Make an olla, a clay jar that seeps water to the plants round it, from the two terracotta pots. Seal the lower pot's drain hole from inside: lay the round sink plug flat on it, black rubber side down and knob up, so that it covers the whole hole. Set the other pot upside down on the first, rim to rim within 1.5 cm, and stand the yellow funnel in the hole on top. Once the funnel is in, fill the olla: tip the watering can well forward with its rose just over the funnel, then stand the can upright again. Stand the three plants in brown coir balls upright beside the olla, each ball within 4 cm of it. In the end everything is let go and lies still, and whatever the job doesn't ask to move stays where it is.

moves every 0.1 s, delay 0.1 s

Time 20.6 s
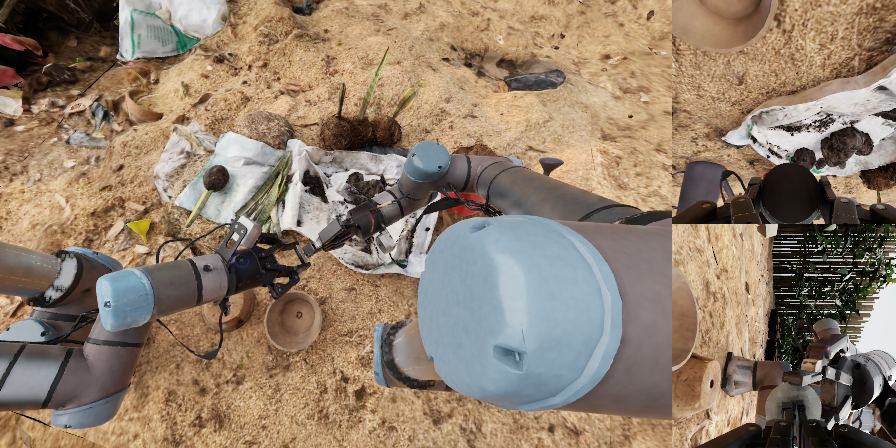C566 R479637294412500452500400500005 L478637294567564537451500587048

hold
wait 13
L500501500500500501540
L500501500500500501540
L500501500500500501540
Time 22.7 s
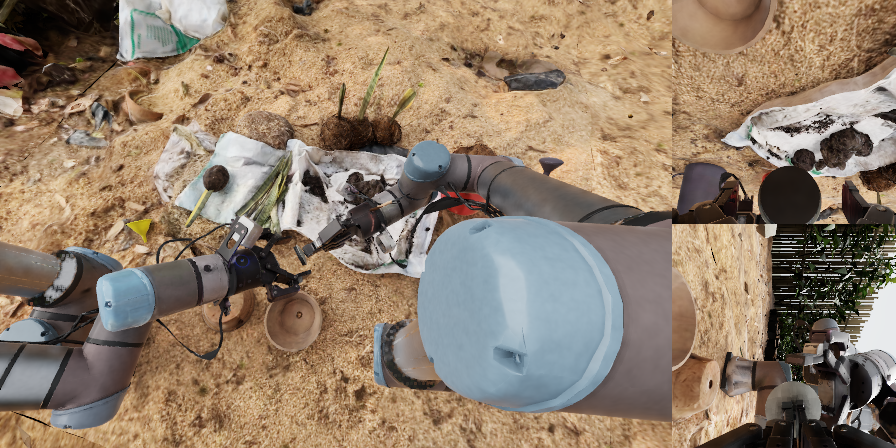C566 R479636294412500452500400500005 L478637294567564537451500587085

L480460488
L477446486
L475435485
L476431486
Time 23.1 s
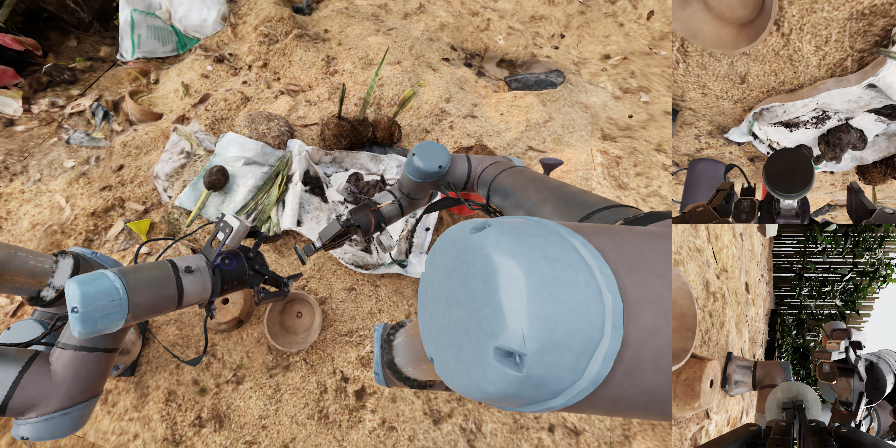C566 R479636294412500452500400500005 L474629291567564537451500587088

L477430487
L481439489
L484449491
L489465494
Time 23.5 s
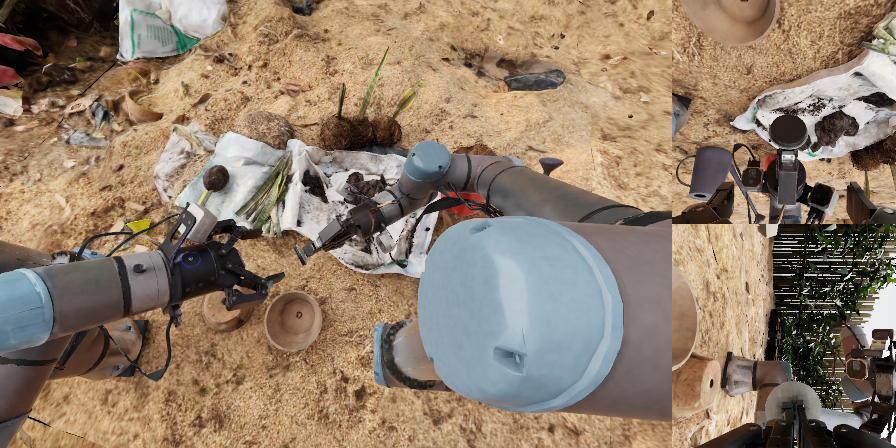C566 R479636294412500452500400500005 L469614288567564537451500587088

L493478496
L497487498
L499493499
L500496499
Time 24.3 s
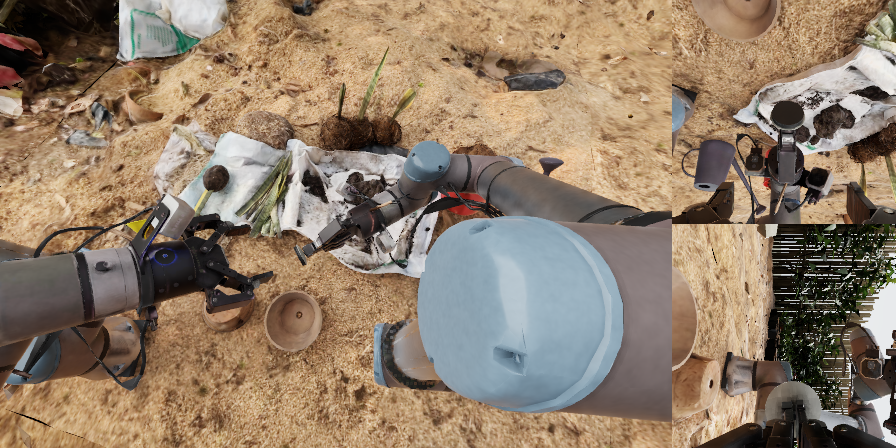C566 R479636294412500452500400500005 L467606287567564537451500587088

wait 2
L500503503
L497507510500498502500
L494514521500496505500
L488523535499493510500
L481532550498489514500
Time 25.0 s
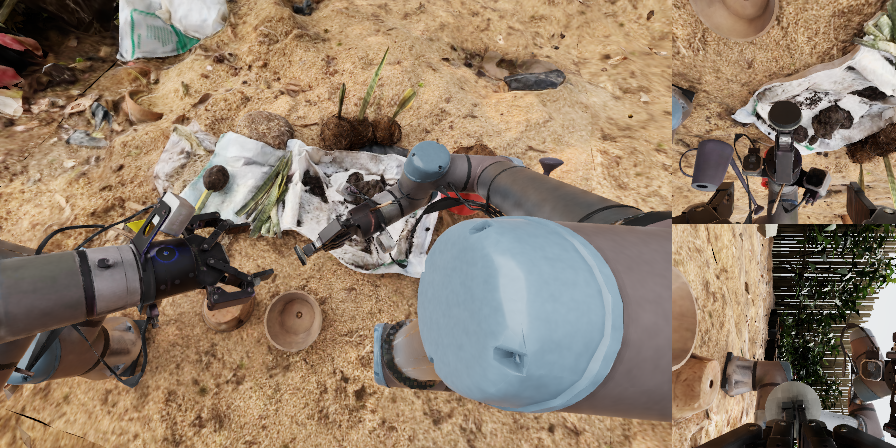C566 R479636294412500452500400500005 L466607289566565538450500587088

L473539564496486517500
L462547576494483520500
L450555586491480523500
L436561593488477525500
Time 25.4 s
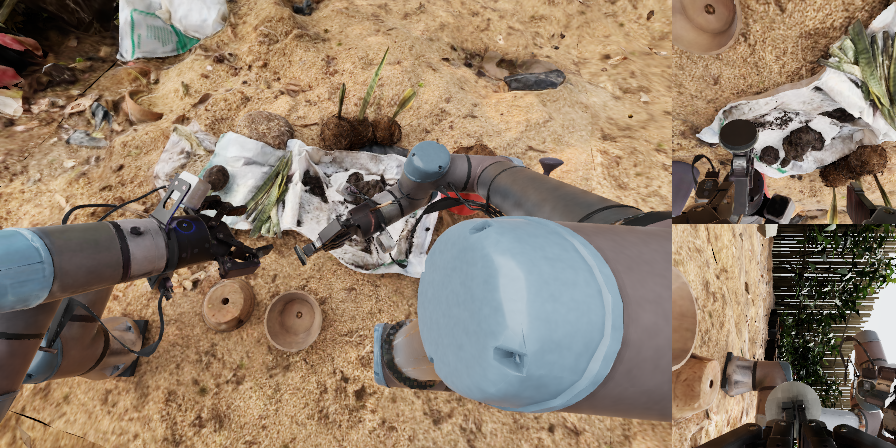C566 R479636294412500452500400500005 L461616303552574543442495581088

L446548573489481520500
L435551574486479520500
L422554574483477520500
L404561578479473521500
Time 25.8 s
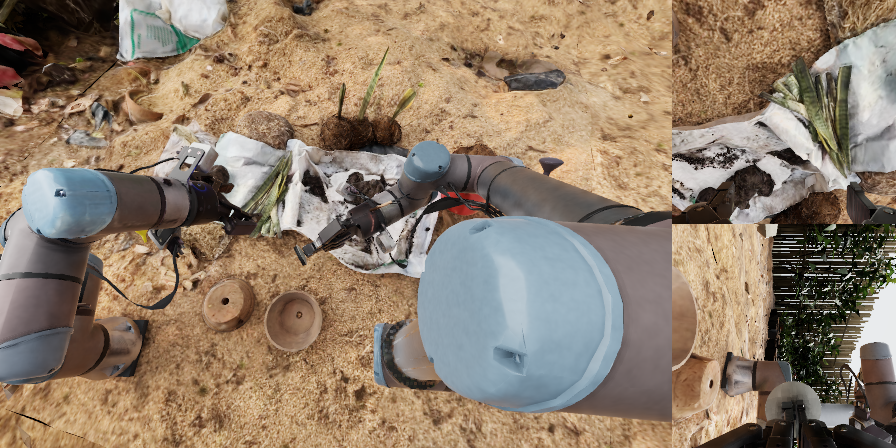C566 R479636294412500452500400500005 L447629323530585542430490571088

L420549561482478517500
L407552558479475516500
L396553553476473515500
L415542540480478512500
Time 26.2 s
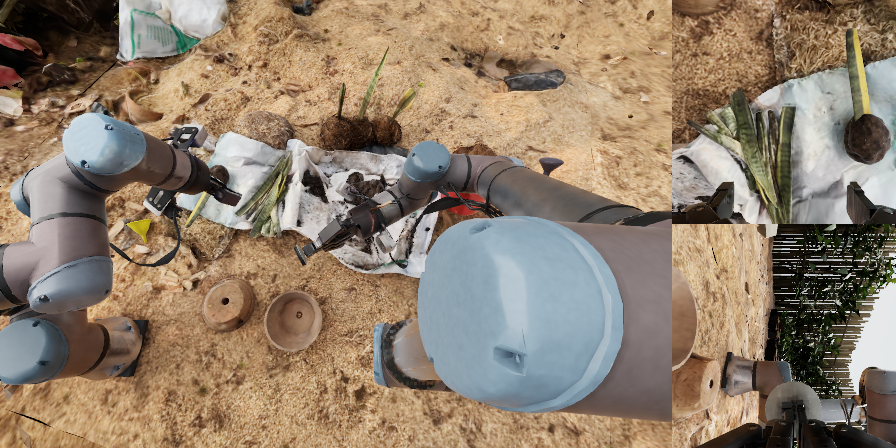C566 R479636294412500452500400500005 L426642339509594532419488557088

L402545536476475511500
L393545529473472509500
L380547524469468508500
L403537516475473505500
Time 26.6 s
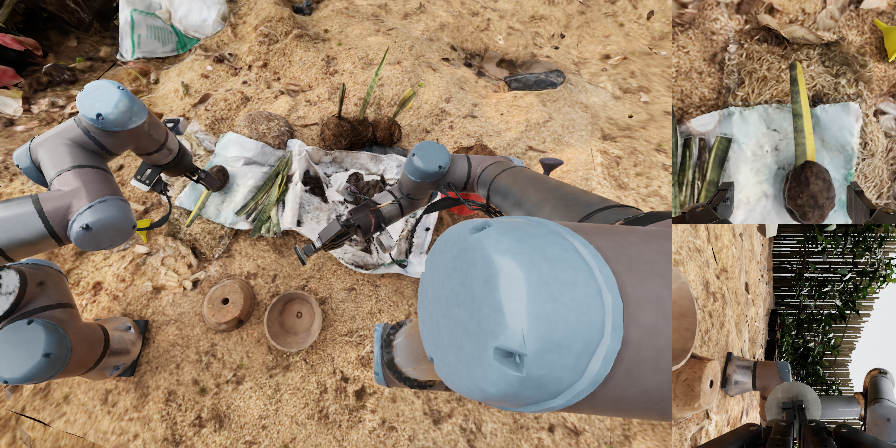C566 R479636294412500452500400500005 L403653349494599513409489541088

L400536509474471503500
L400534501473470501500
L396533495472467499500
L396532489471466497500
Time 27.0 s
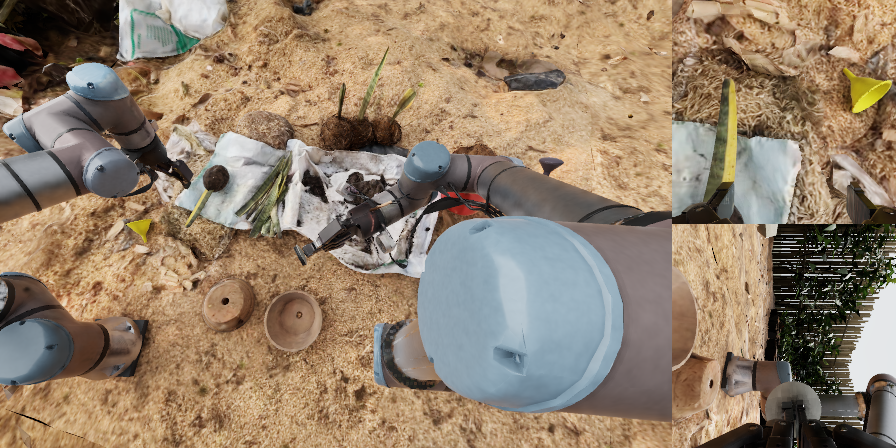C566 R479636294412500452500400500005 L378662352490599489402492519088

L401528484472466495500
L411524480474468494500
L423520479477471493500
L437515480481475493500
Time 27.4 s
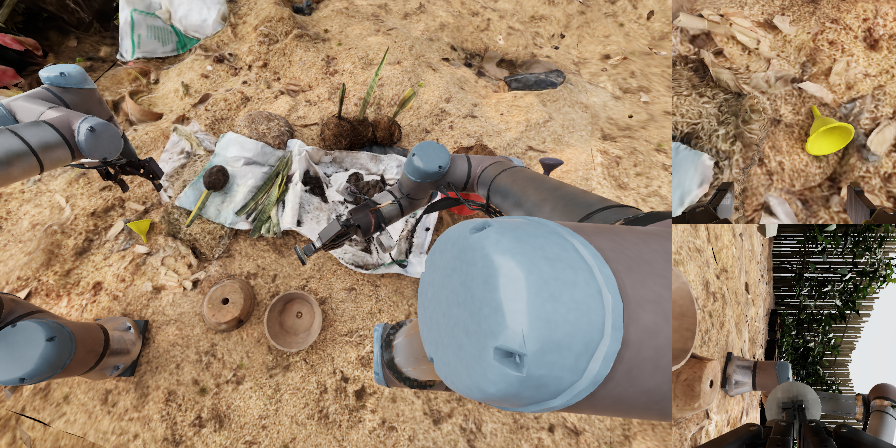C566 R479636294412500452500400500005 L354669350499594465400497493088

L451512483485479494500
L465508487490485495500
L478505492494490497500
L487503495496494498500
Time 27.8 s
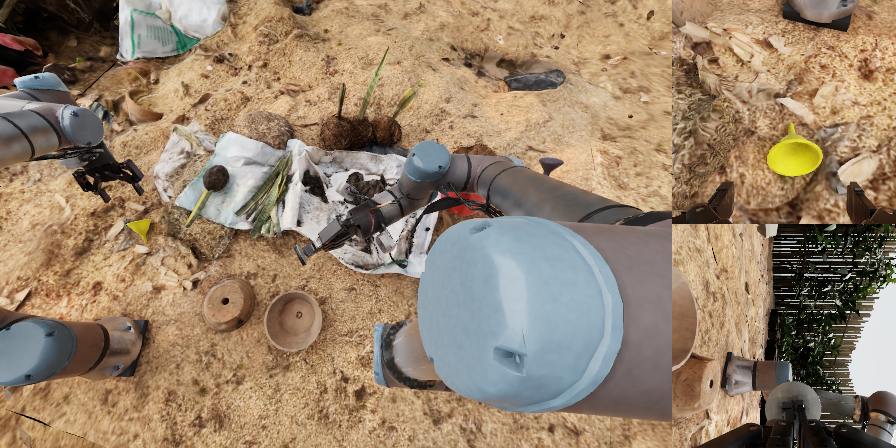C566 R479636294412500452500400500005 L341672345511588454403499475088

L493502497498497499500
L496501498
L498501499
hold
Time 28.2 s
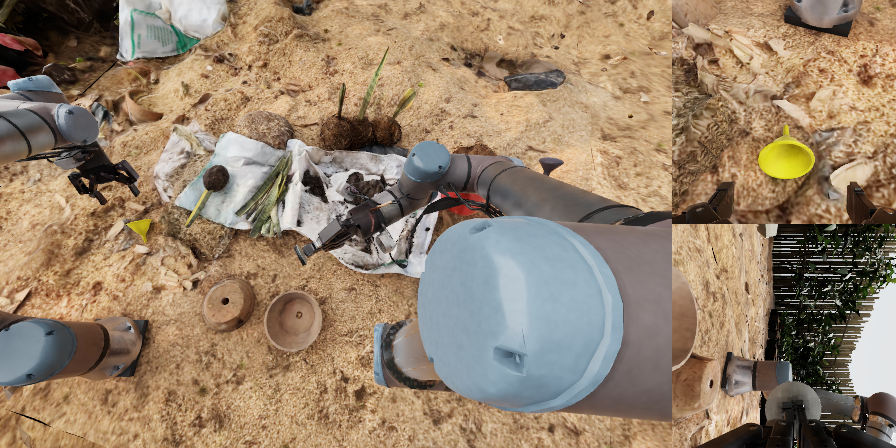C566 R479636294412500452500400500005 L339672345514587452404500472088

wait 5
R499502496501498500496
R498505484505492499496
R496511468510484498496
R496520449517474497496
R498529433525464495496
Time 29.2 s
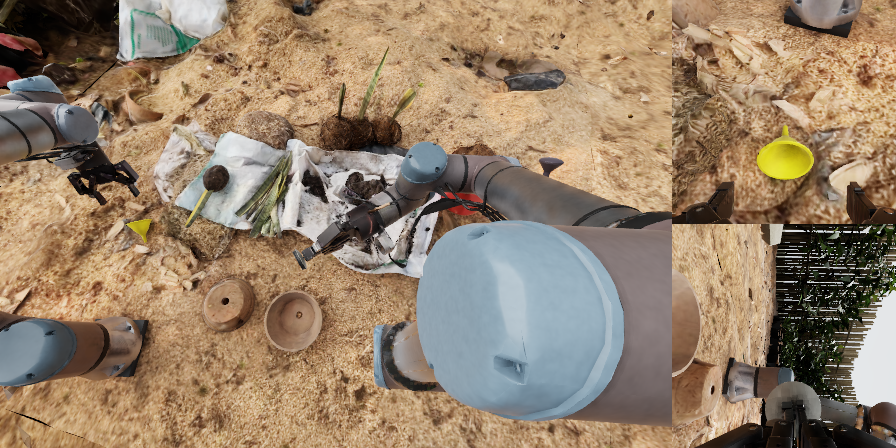C566 R479637291415502447499400496005 L339673345514587452404500472088

R503539422532455494496
R509549419540447493496
R515556424546442492496
R519561437552439492496
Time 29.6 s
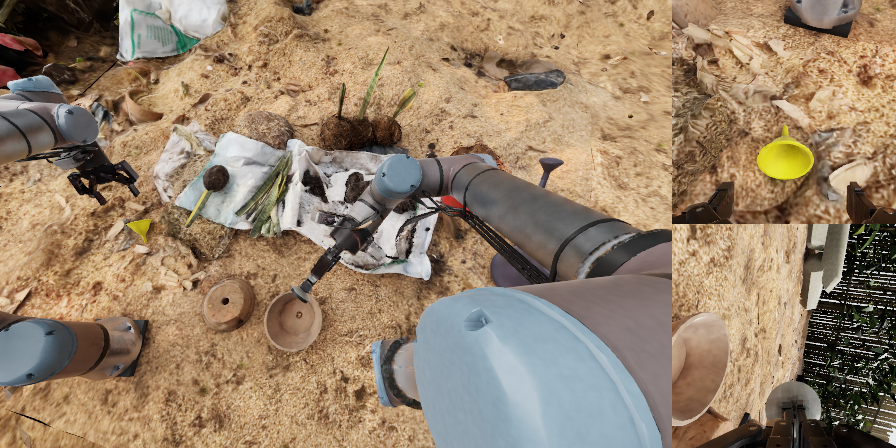C566 R479646273439522424500404472005 L339673345514587452404500472088

R518560454556438493496
R513555474560439494496
R502545493563443497496
R489531507563448500496
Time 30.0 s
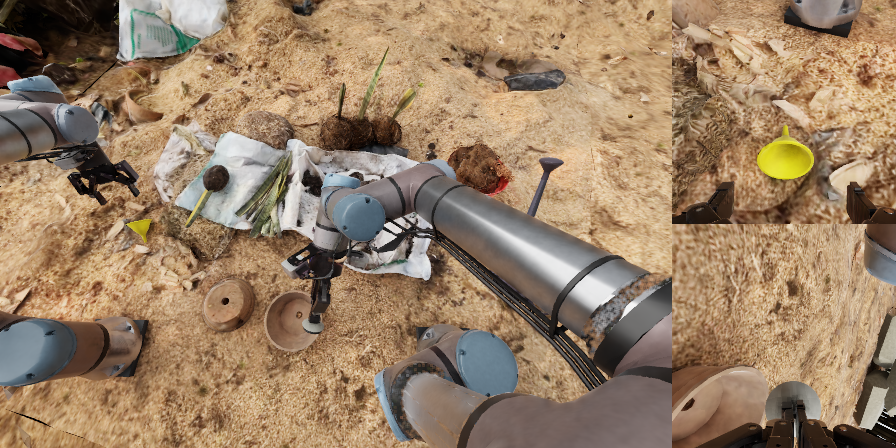C566 R483660259483561422519425437005 L339673345514587452404500472088

R475515516562453504496
R464499519558460508496
R457486518553466511496
R456477514545473512496
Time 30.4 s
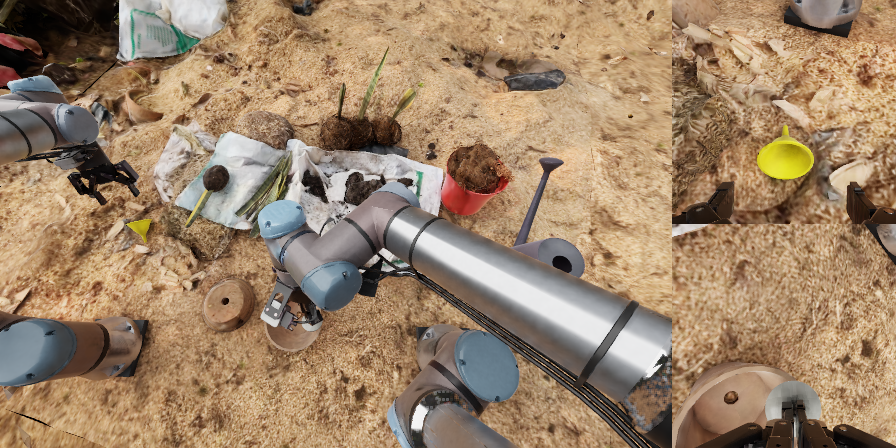C566 R479666262507592461550463422005 L339673345514587452404500472088

R460474510537479512496
R469477505526486510496
R479484503517491507496
R488490501510495504496
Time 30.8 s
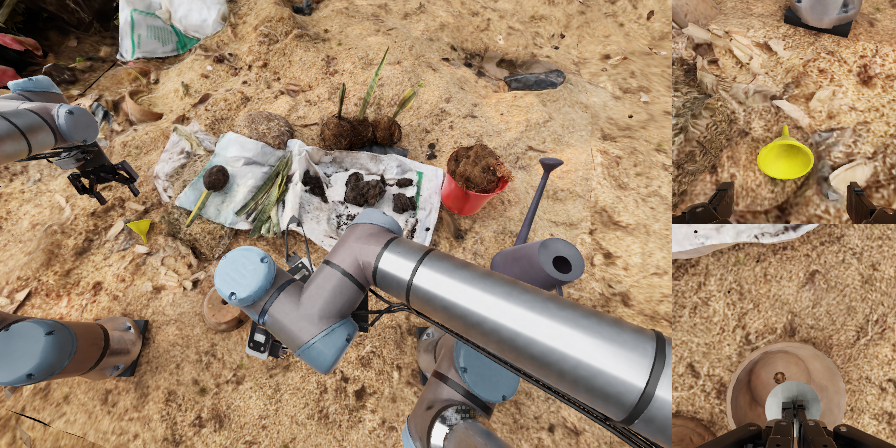C566 R470661265503600493567493426005 L339673345514587452404500472088

R494495500505498502496
R497498500
hold
hold
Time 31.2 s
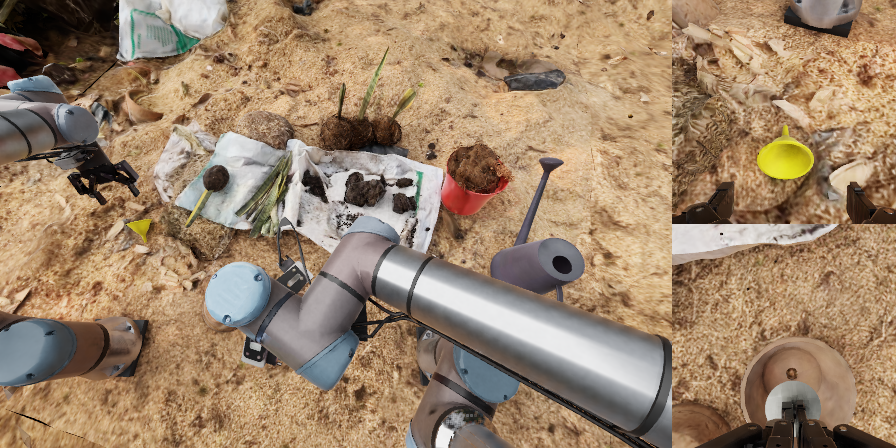C566 R468659265500600499569499428005 L339673345514587452404500472088

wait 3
R500509501
R499530503
R500557504
R503580503
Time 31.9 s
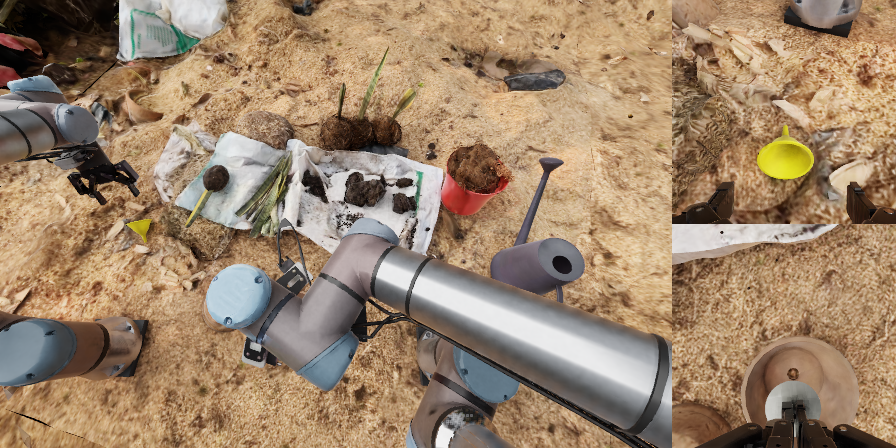C566 R467662265500600500569500428005 L339673345514587452404500472088

R507588501
R509577499
R509555498
R507534498
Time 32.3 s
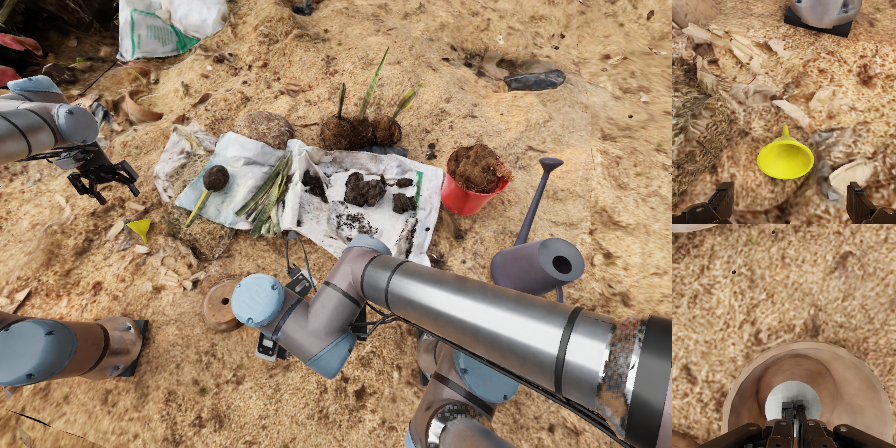C566 R468680266500600500569500428005 L339673345514587452404500472088

R504518499
R502509499
R501504500
hold
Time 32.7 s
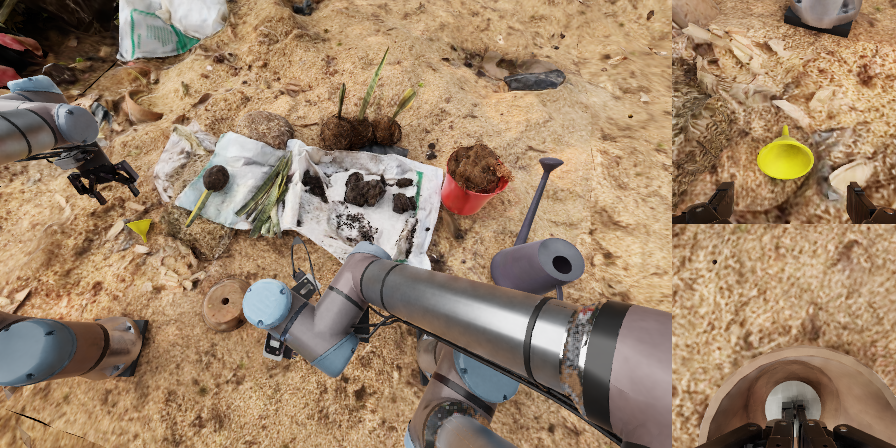C566 R469687265500600500569500428005 L339673345514587452404500472088

hold
hold
hold
R500499500500500500540
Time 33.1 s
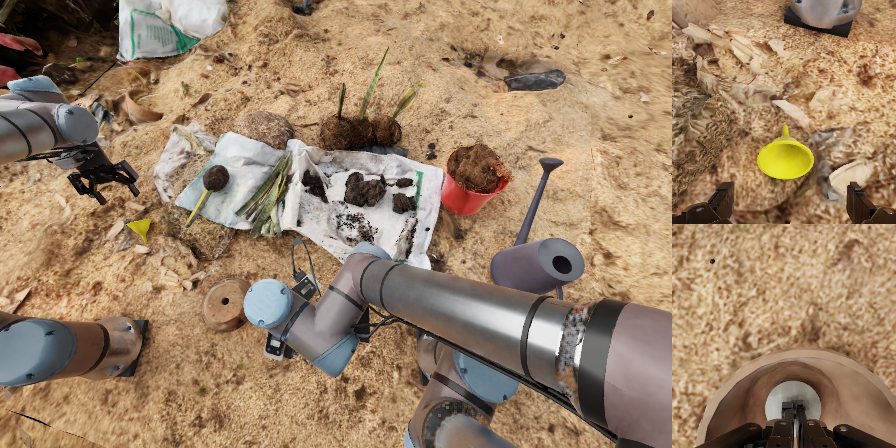C566 R470687265500600500569500428005 L339673345514587452404500472088

R500499500500500500540
R499490500500500500540
R499482500500500500540
R499463500500500500539
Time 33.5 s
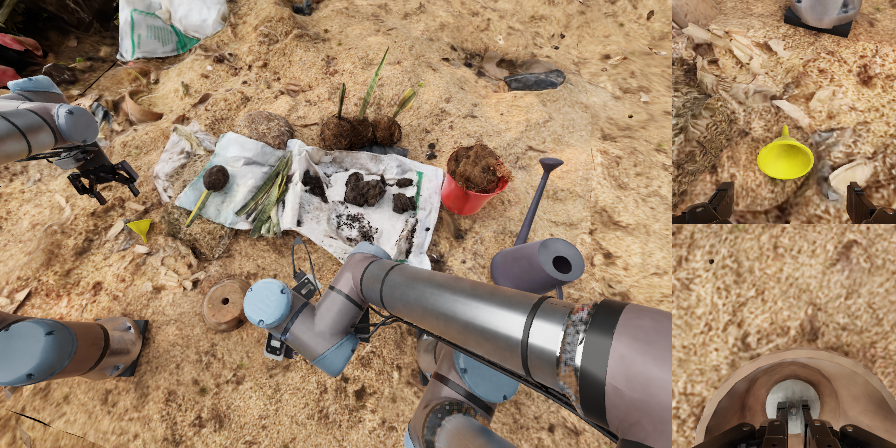C566 R470687265500600500569499428020 L339673345514587452404500472088

R499448500500500500524
R499435500500500500510
R500427500500500500507
R500434500
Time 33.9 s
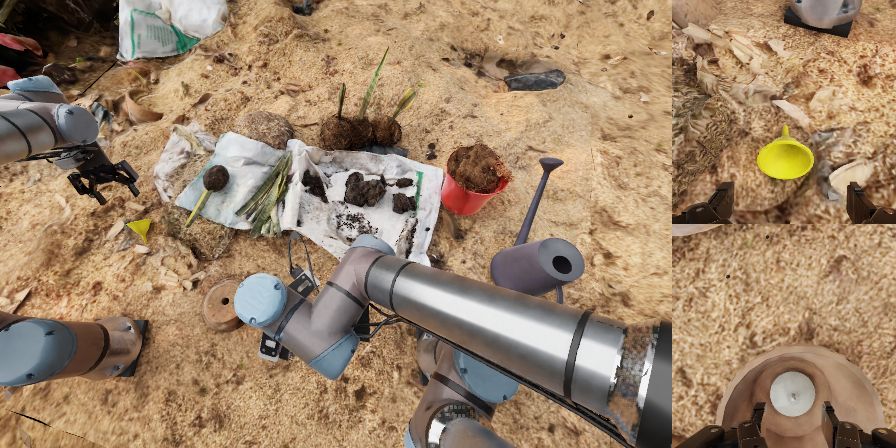C566 R469676265501600500569499428050 L339673345514587452404500472088

R500443499
R500460499
R500475500
R500486500
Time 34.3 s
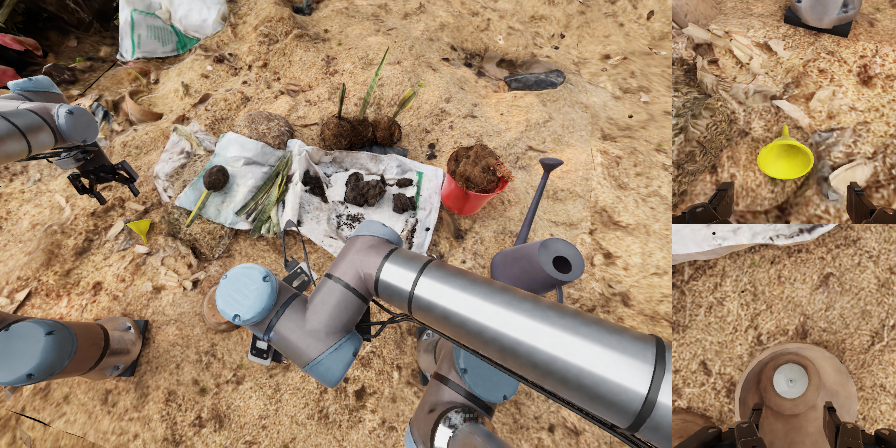C566 R469662265501600499569499428052 L339673345514587452404500472088

R500493500
R500497500
hold
hold
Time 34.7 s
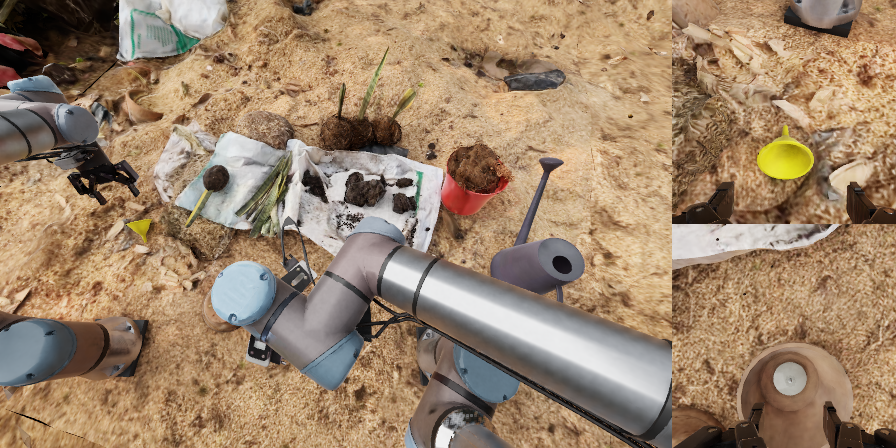C566 R470660265501600499569499428052 L339673345514587452404500472088

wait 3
R499501500500499500500
R496501500498496500500
R492502500496492499500
R487503500492487498500
R482505501489482497500
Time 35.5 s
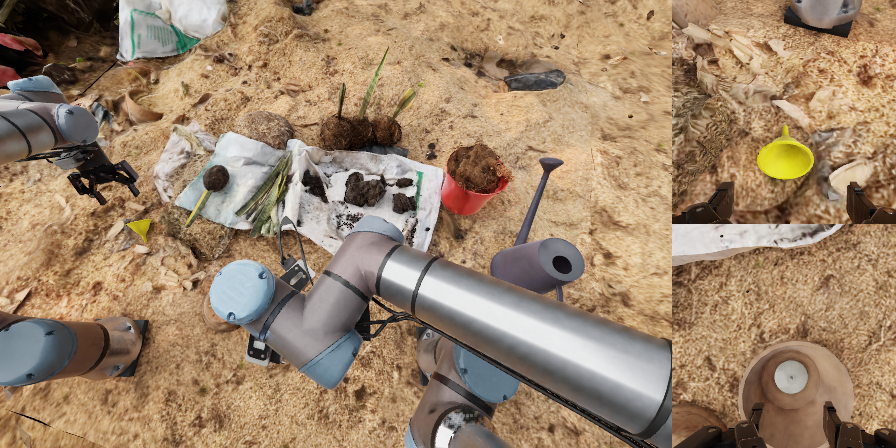C566 R469659265500600498572499430052 L339673345514587452404500472088

R477506501486478497500
R472508502482474498500
R467509502479471499500
R464510503477468501500
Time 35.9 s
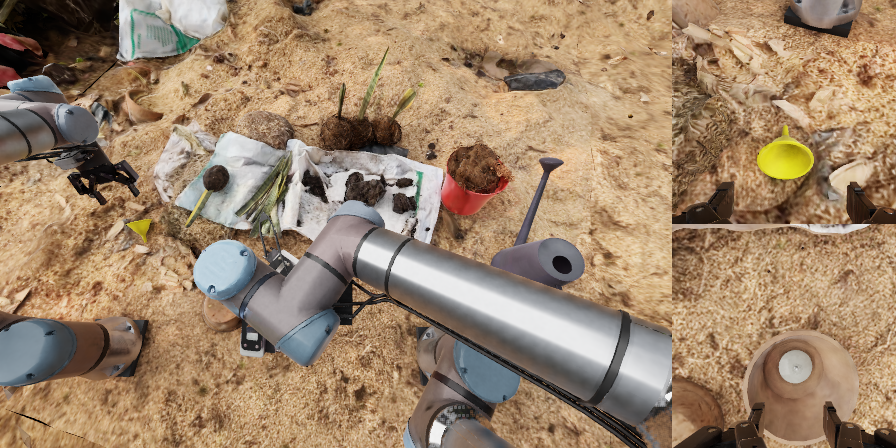C566 R463661266504599488582490444052 L339673345514587452404500472088

R461511504475466503500
R459513506473466505500
R458514507472466508500
R457515508471467510500
